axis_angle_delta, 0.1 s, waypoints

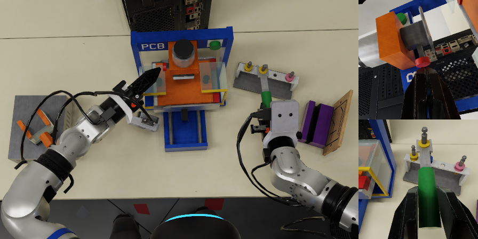R 337 -172 122, 88 7 -47, 8 -100 0, 20. L 395 60 167, 70 -71 -1, 22 23 -95, 0. Camera 70 13 938, 28 0 -96, 0 -100 0

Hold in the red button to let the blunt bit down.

right position: -2.2 4.8 2.8; rotation: 0.07 -0.02 1.00 3.5; gripper: 0.0
left position: 0.0 0.0 0.0; rotation: 0.87 -0.44 -0.21 0.6
